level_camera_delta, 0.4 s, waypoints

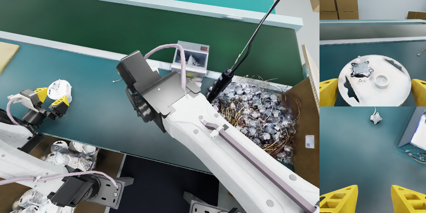R -27 432 206, -10 90 43, 98 0 22, 40. L -422 536 294, 41 7 91, 91 -3 -41, 86. Camera 596, 0 91 41, 100 1 0

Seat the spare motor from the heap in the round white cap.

R500500500500500500501 L495500501499498501493
